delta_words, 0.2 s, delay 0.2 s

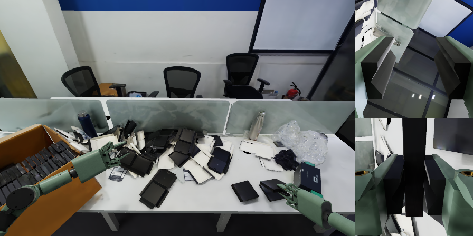R 492 690 394, -13 57 81, 10 82 -56, 14. L -240 516 487, 72 8 69, -27 -89 38, 35. Base. Camera 821, 0 58 82, 100 0 0

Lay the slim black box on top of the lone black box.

R right 16 down 20 away 14 ccw 1 close 3 L open 1 B500500500
